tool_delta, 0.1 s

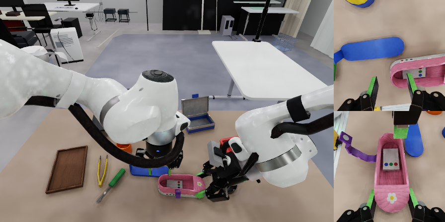R 111 576 334, -72 70 4, 4 -1 100, 59. L -17 525 357, 1 100 1, 100 -1 -5, 57. Camera 599, 1 61 79, 100 -1 0

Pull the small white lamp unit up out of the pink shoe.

R500500500500500500460 L486540502500501500506
